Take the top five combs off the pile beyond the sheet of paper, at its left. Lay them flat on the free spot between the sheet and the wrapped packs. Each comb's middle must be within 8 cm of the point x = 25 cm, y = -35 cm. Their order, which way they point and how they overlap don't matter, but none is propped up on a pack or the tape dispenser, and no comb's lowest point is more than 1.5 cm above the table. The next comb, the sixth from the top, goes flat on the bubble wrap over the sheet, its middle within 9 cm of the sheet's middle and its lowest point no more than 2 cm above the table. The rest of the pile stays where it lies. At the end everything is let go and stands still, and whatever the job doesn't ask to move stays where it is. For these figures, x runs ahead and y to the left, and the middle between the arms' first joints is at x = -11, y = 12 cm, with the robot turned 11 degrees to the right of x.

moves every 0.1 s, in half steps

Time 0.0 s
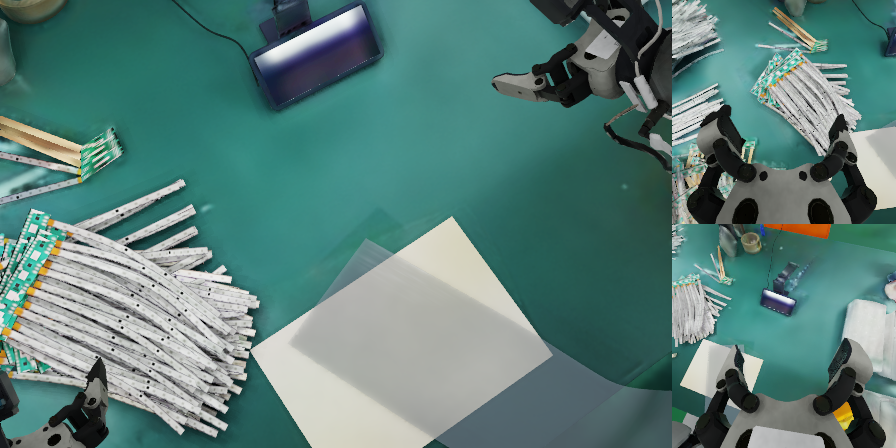C576 R542682338436557552563499578121e622693262 L422709260465558574590498544121e484704153

R496502499e500500500
R481510497498500503500e496502502
R459522493495498504500e491504503
R441534485492496504500e485506505
R423544478490496508500e480508506
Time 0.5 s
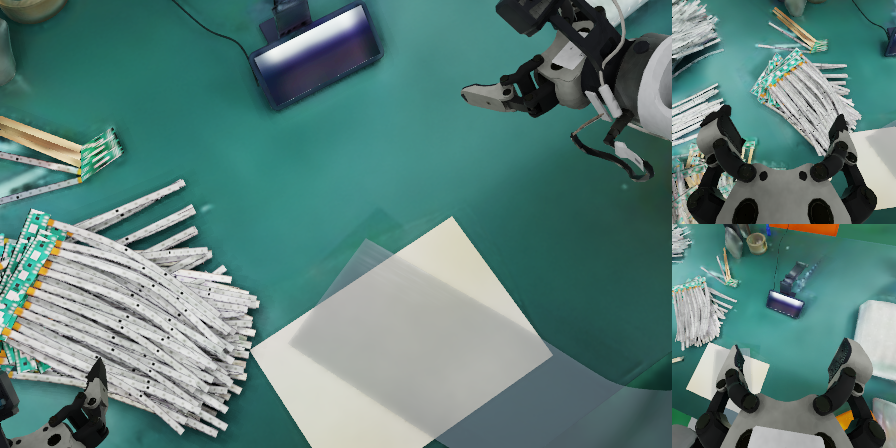C576 R533687336434557549562504579121e620693263 L422709260465558574590498544121e484704153

R409552471490496508500e478510505
R398560462490494508500e474510507
R392564450491492506500e471510507
R388570441492494504500e468510508
R387572431495494504500e467510507
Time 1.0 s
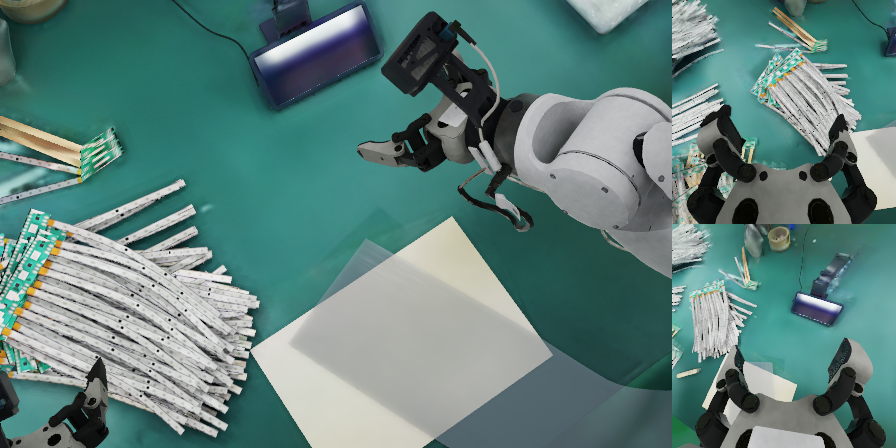C576 R507702325429556543559513580121e614696264 L422709260465558574590498544121e484704153

R391574419496492502500e467510507
R396572410499490502500e467508507
R405568404502490501500e467508507
R414564401506490499500e467506507
R426560398510490499500e470506506
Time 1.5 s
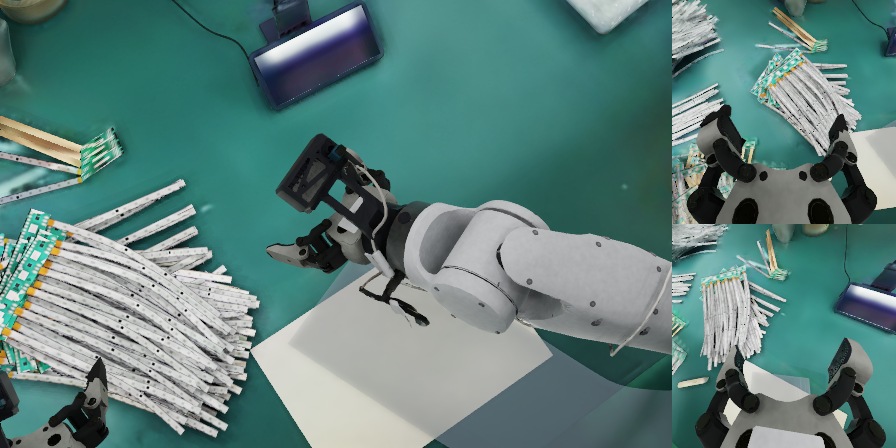C576 R484719304426554540553512584121e606698266 L422709260465558574590498544121e484704153

R436552401512488500500e472504506
R448548404512488500500e475504505
R461538414512490500500e476502503
R470532423512490500500e481502504
R477524437509492501500e483500503
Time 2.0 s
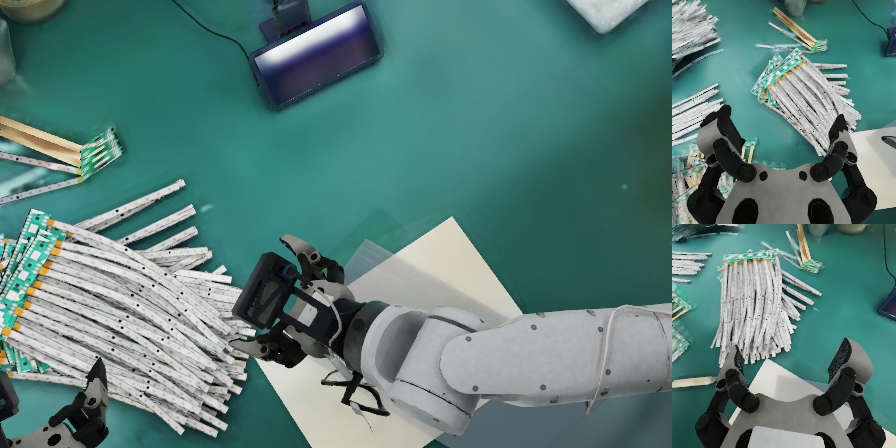C576 R473729283422549539546504589121e601699267 L422709260465558574590498544121e484704153

R485518454506494502500e489500502
R490508475504496501500e493500503
R497504491e497500501
hold
hold
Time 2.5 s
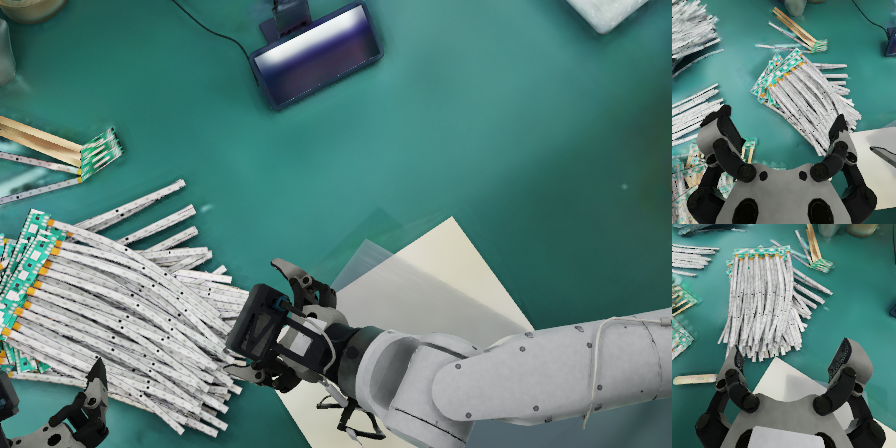C576 R472731278421547538544501590121e599699267 L422709260465558574590498544121e484704153

hold
hold
R501506498498500496460
R502512497495502489460
R502520494490504482460
R499522490487506480460
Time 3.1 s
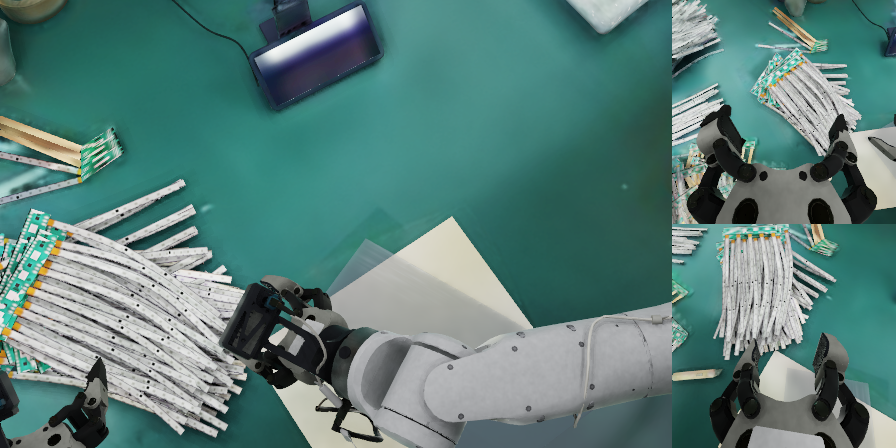C576 R473735277427557537546502589071e596699268 L422709260465558574590498544121e484704153

R497524491487506477460
R498526489485506476471
R497526491485506476487e452506493
R496526488483506475500e450506489
R495524489484506477500
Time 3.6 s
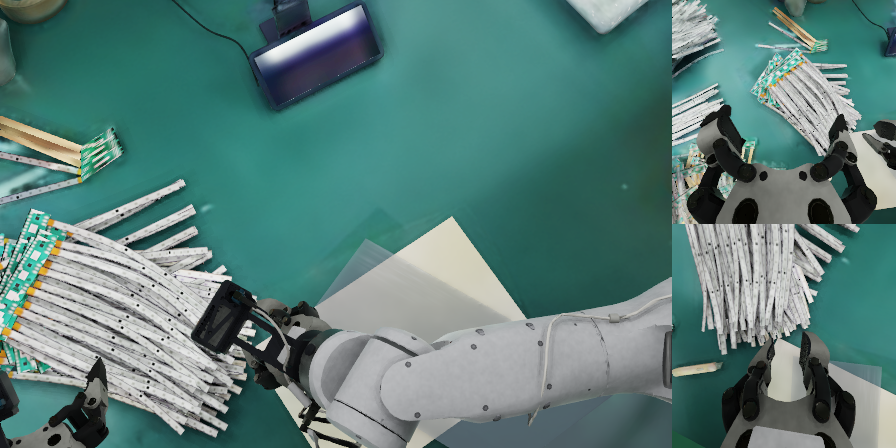C576 R474742274445578531552503586035e585699268 L422709260465558574590498544121e484704153

R496520492487504480500
R489522502491502485500
R481526507492502487500e462500489
R476516511496500492500e466500487
R468502515
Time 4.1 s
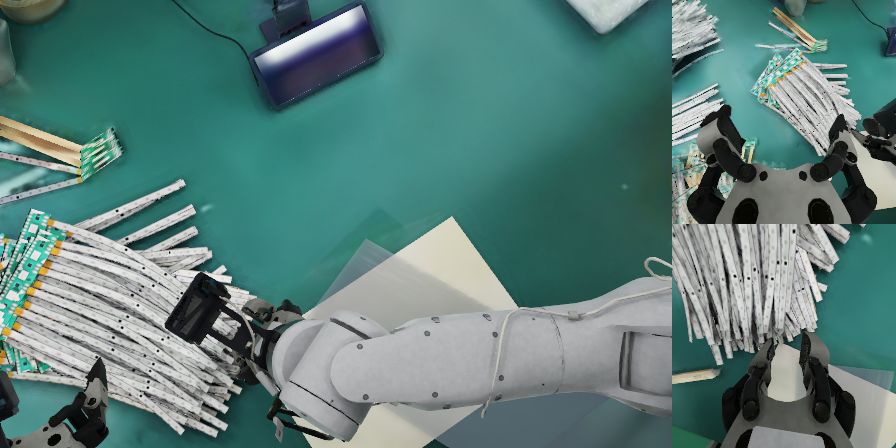C576 R471747274455586526553502585035e575698267 L422709260465558574590498544121e484704153

R467496517
R467494517
R467494517
R467494517
R470496516
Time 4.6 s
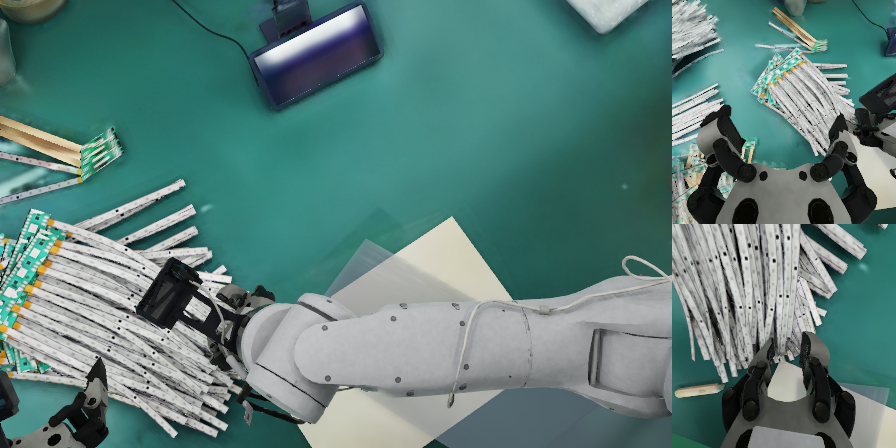C576 R463747278455586526553502585035e569697267 L422709260465558574590498544121e484704153

R472500513
R480500508
R487500506
R492498504500500500464
R496498502500500500464
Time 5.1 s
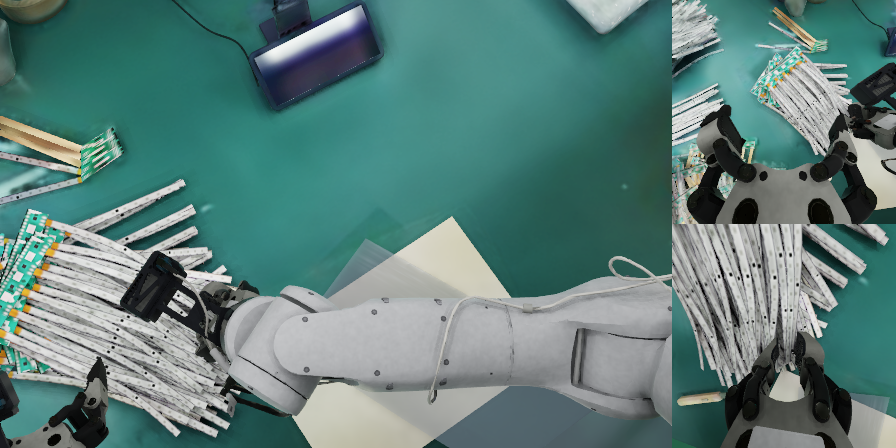C576 R460747280455586526553502585019e565695266 L422709260465558574590498544121e484704153

R499498502500500500477
R499498502500500500484
R499498502500500500484
R499500502500500500484
R500490500501500503490
R500482500
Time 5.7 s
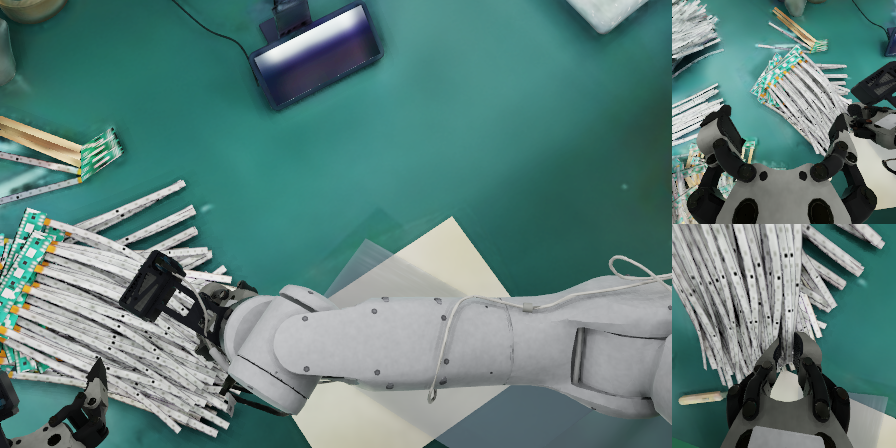C576 R460746280455585526553502585016e565695266 L422709260465558574590498544121e484704153

R500474500502500504490
R501472503504502505490
R499480502
R500494500
hold
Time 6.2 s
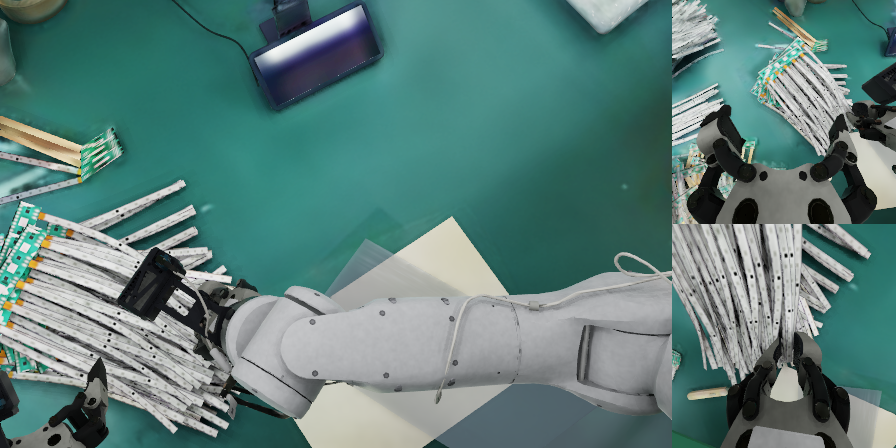C576 R460742280453584527554503584016e567695267 L422709260465558574590498544121e484704153

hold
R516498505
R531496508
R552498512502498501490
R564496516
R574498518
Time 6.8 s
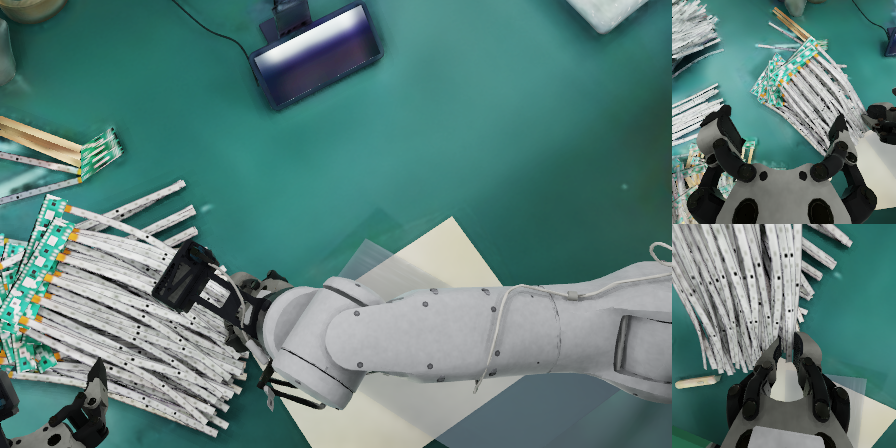C576 R470741283452583528553502585014e577696270 L422709260465558574590498544121e484704153

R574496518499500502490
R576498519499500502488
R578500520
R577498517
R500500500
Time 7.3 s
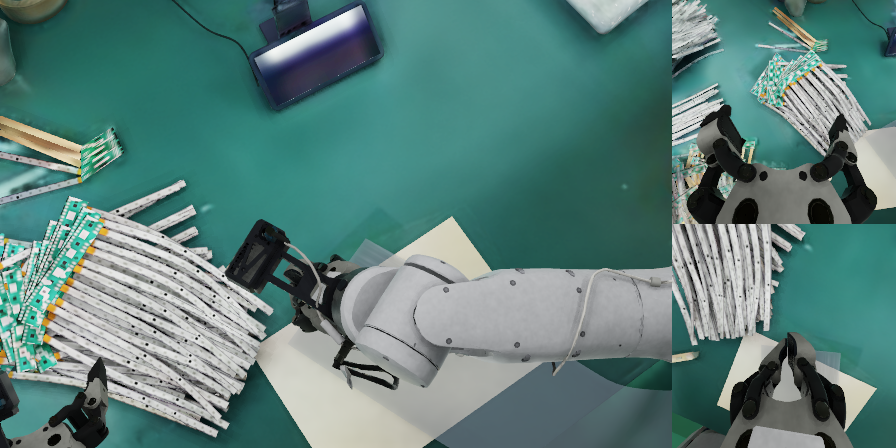C576 R486739287451583528553503585000e593696272 L422709260465558574590498544121e484704153

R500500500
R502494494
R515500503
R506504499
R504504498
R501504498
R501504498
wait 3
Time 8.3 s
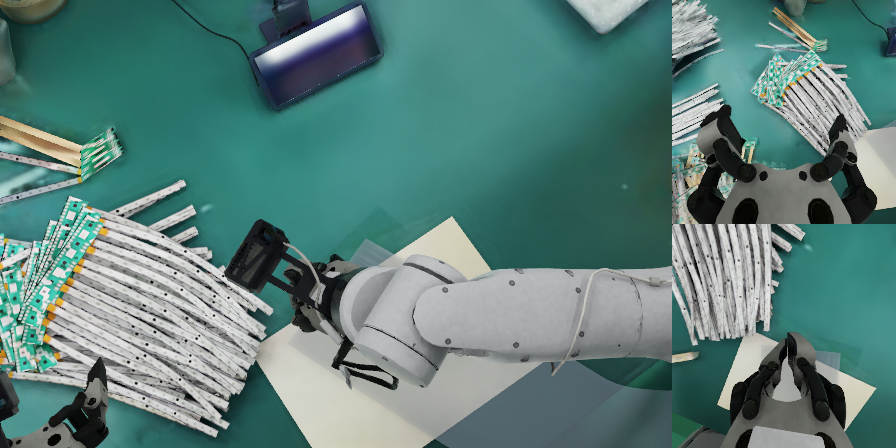C576 R486739287451583527553503585000e593696272 L422709260465558574590498544121e484704153

hold
R499506490499500502529
R500512481499500502529
R500518474498500499521
R498516474498500499505
R497514479
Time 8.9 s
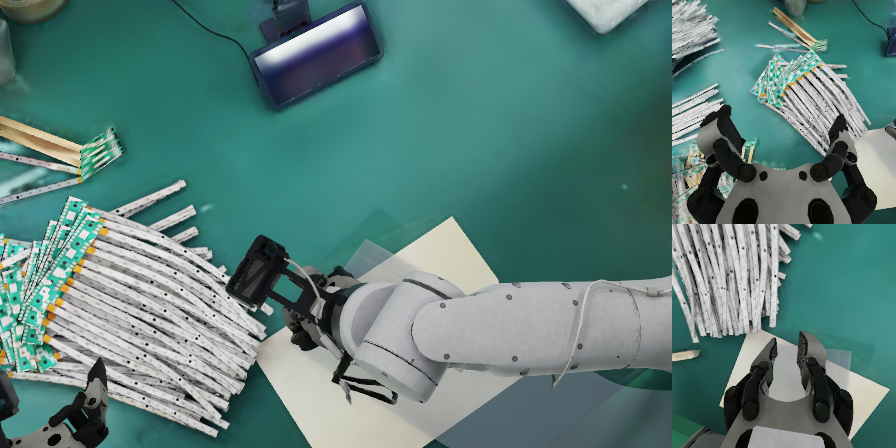C576 R486742282451583527553504585028e593697270 L422709260465558574590498544121e484704153

R499512483
R500510486
R499508487
R499508487499500502500
R499510487
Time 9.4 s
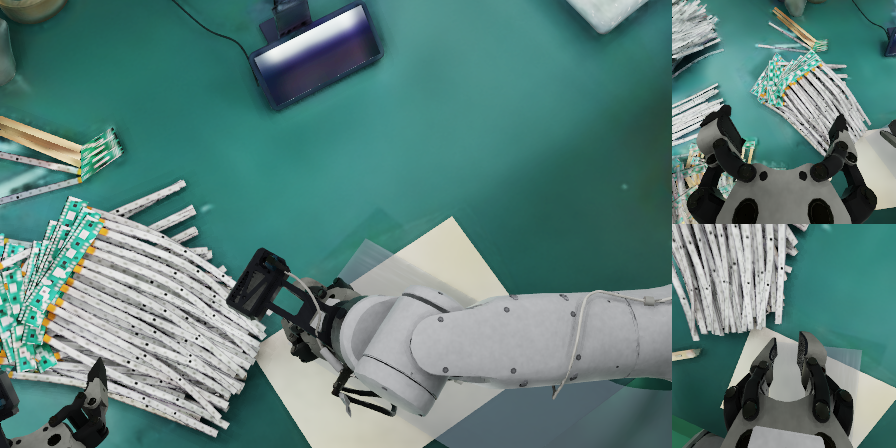C576 R485744280450583526553504585028e593698269 L422709260465558574590498544121e484704153

R500510488
R500504493
R501502496
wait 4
R489510502496502495500
R480522506492502490500
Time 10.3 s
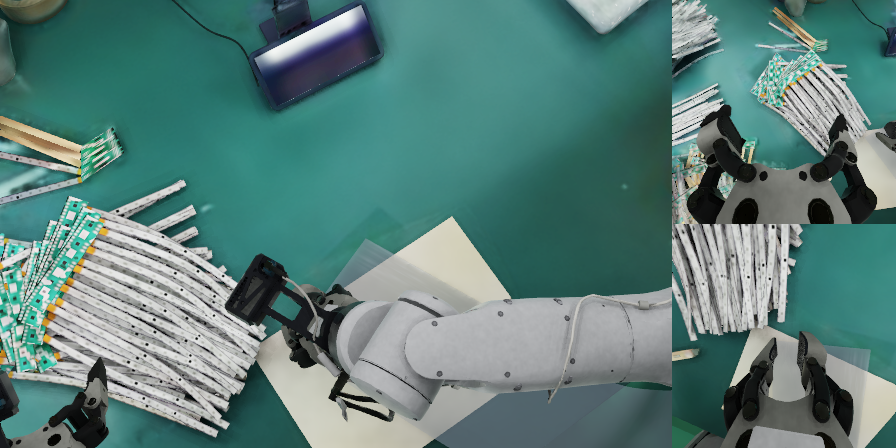C576 R485747278453585525553505584028e591699268 L422709260465558574590498544121e484704153

R471512512496500492500
R466498516
R466494516
R467494514
R466494516
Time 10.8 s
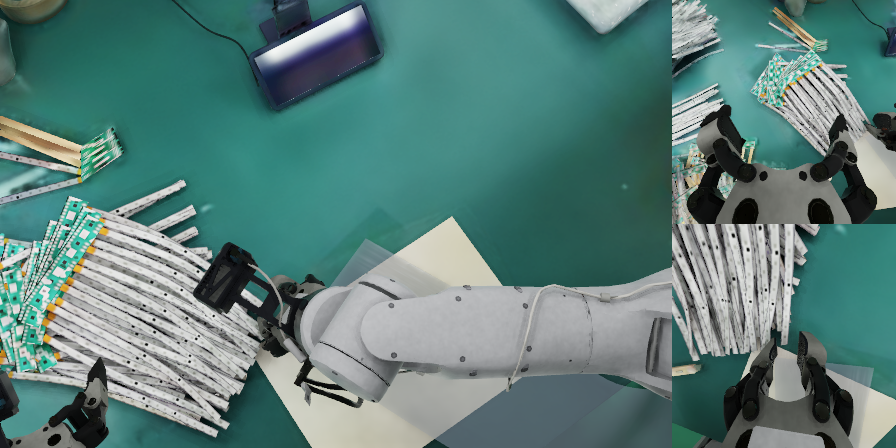C576 R477748281455586524553505584028e583698269 L422709260465558574590498544121e484704153

R463492516
R468496515
R472498513
R481500511
R485498509
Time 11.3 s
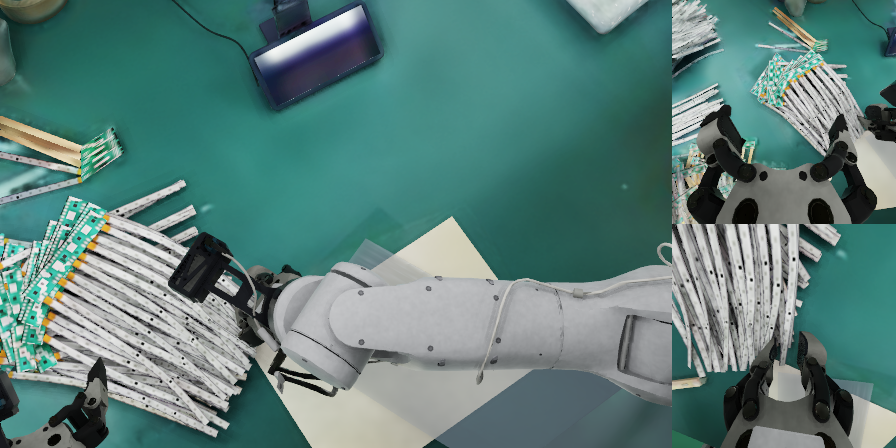C576 R471748284455586524553505584028e577697269 L422709260465558574590498544121e484704153

R491498506502500501471
R495496504502500501471
R499498502500500500483
R499498502500500500484
R499498502500500500484
R499488502501500503490
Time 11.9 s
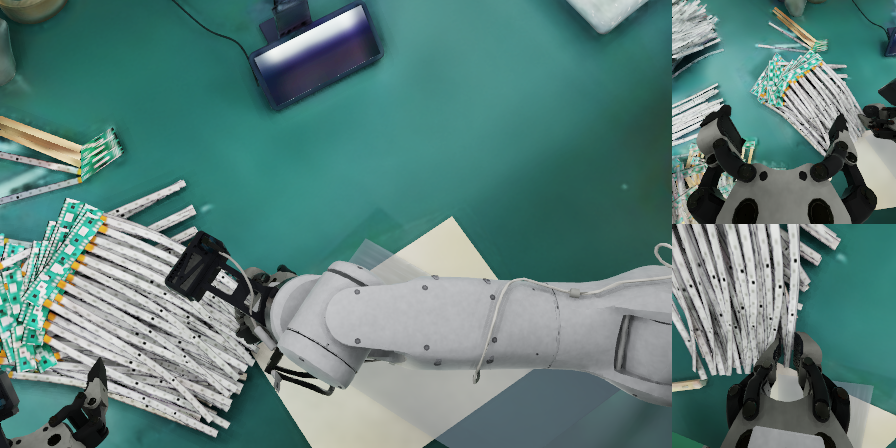C576 R471748284455586524553505584016e576697269 L422709260465558574590498544121e484704153

R499480502
R499472504502502504490
R498470506504502505490
R499478504e507492514
R501490503e506492513
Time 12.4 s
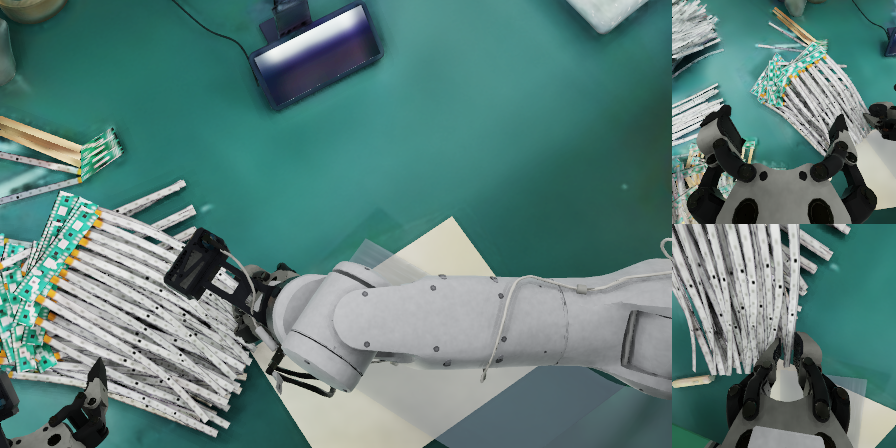C576 R470743284453584525554505584016e577696271 L422709260465558574590498544121e484704153

R501498506
R501498503
hold
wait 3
R514498504
R528496509
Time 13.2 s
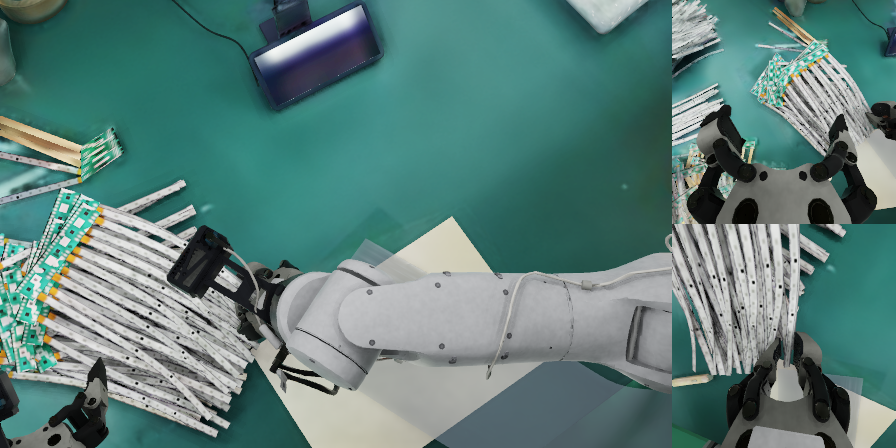C576 R472742285452584526554505584016e579696272 L422709260465558574590498544121e484704153

R549496516500502500490
R564496518500504500490
R573496519501504498490
R575496521501504498490
R575496521
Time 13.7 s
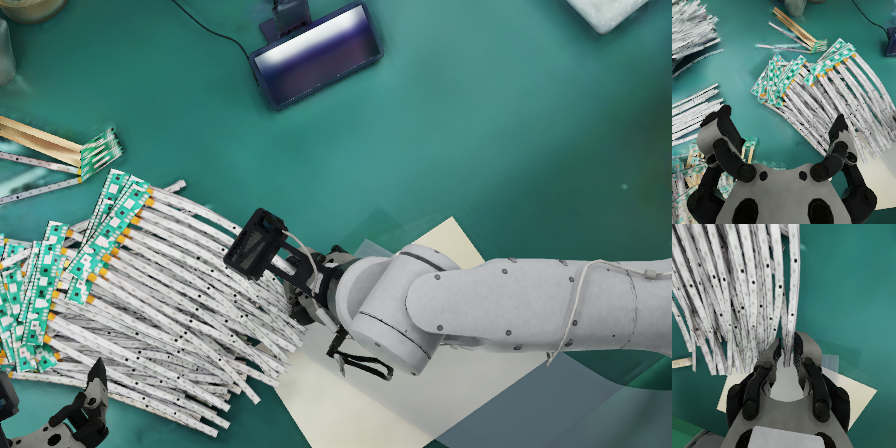C576 R487740290452584528555504583016e594695274 L422709260465558574590498544121e484704153

R574496522503504499490
R574496522
R575494521501504498490
R577494522
R574494522503504499490
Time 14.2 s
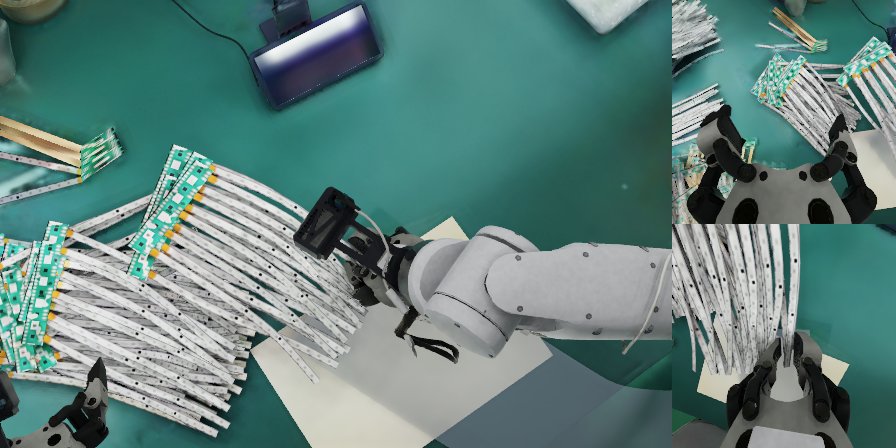C576 R504738295453583530558503582016e611690274 L422709260465558574590498544121e484704153

R574496522
R575496521501504498490
R577496522
R577496522503504499490
R577496524504506498490
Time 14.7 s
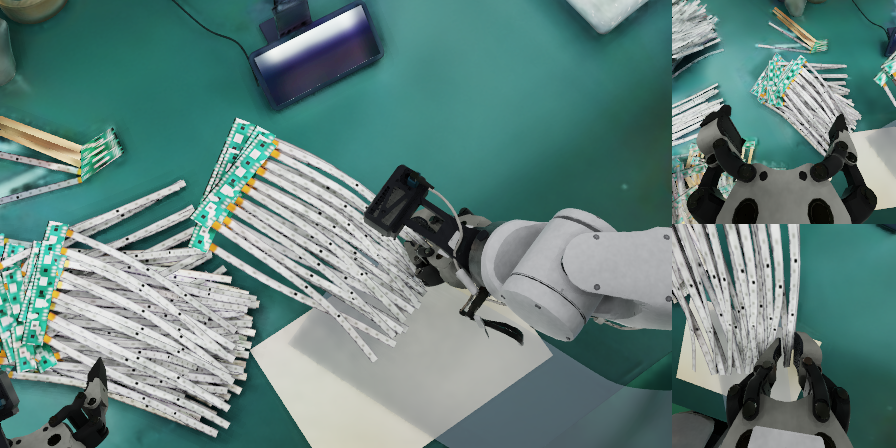C576 R522736300454582533560502580016e628681272 L422709260465558574590498544121e484704153

R576498523
R572500528501504498490 L502502501500498500460
R575502532 L501504503498498499460
R575506532501506496490 L506510506498496499460
R575506535500508493490 L504516508497492498460
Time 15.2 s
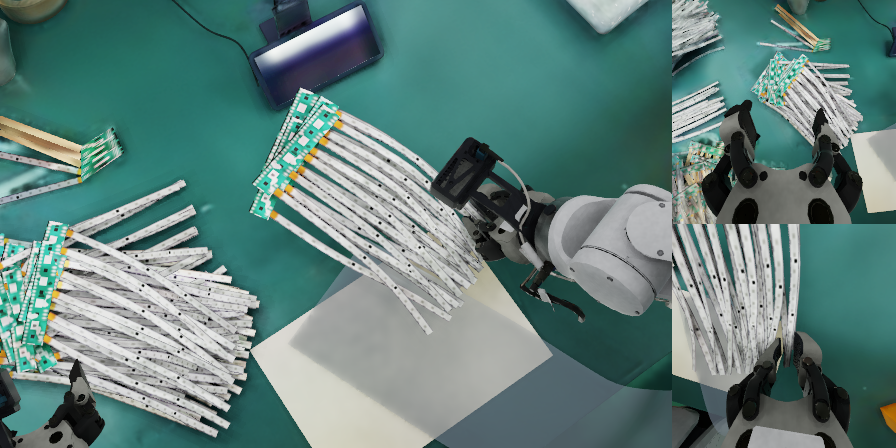C576 R538736307455582535564502577016e641667271 L422711261463559572588499547071e485704154

R570508536499508494490 L510522511496490495471
R568508542501508496490 L510524514496490495485
R569512545499508494490 L511528517495488497500
R569514545499508494490 L512532518493486496500
R566514548499510494490 L516534520493486496500
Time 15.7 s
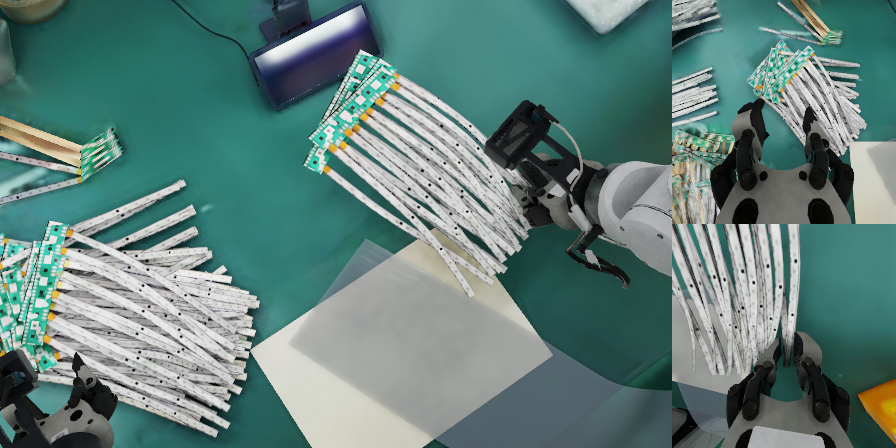C576 R553737317460584537569502572016e646651273 L424718264457563564582498557050e488704159

R566516546497508493490 L513534520492484495500
R564514549499508494490 L515536522493484493500
R565514550499510494490 L515534522494484494500
R563520546499508494490 L514534519493486496500
R561528542497508493490 L514532519493486496500
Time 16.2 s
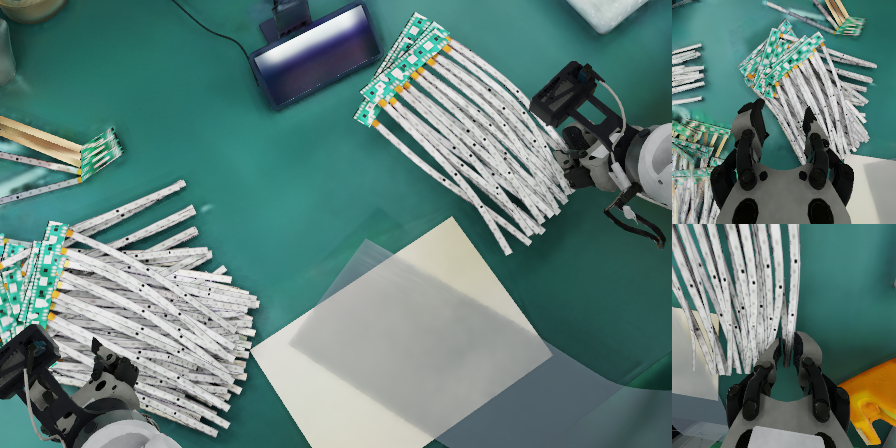C576 R567741328465586538575501567016e645641275 L426727267451569553573499569050e492704167

R538520525498506496490 L508520513495492497500
R527524520498502496490 L508514513497494498500
R524530518495500497490 L503512509498492499500
R526532522 L508514510498494496500
R513516516 L503508507e486500503
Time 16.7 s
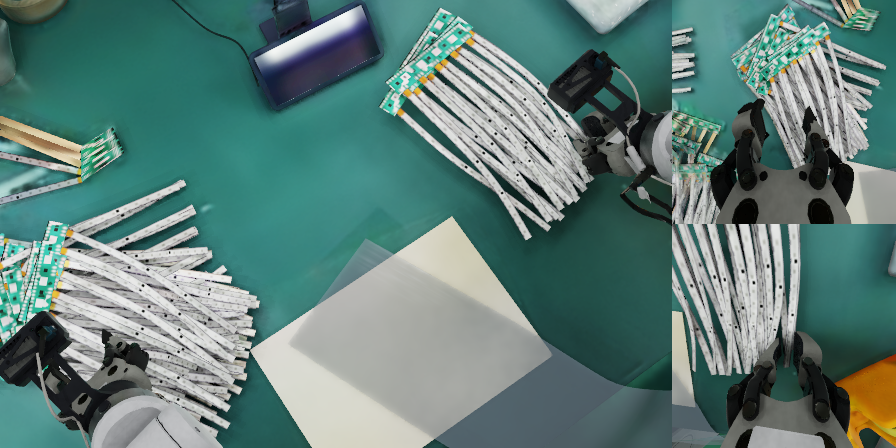C576 R574747333468587536576500565016e646646274 L428731270450572548568499573050e493704171

R512514510498502499490 L503506507498496499500e483500501
R511516509 L502506504
R511518509 L504506505497498501500
R509514508498500499490 L501506503
R510512507 L502504504500498500500
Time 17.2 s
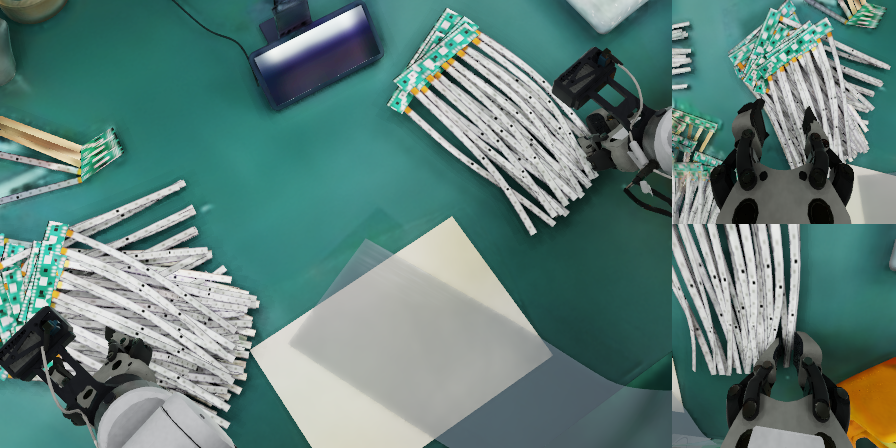C576 R577751335469588535576500565016e646650273 L428733270449573546567500575050e492704172

R506508506 L502502504
R503510502 L502502504500498500500
R502512501 L502502504e489500502
R502514501 L502502504498498499500e487500501
R502510501
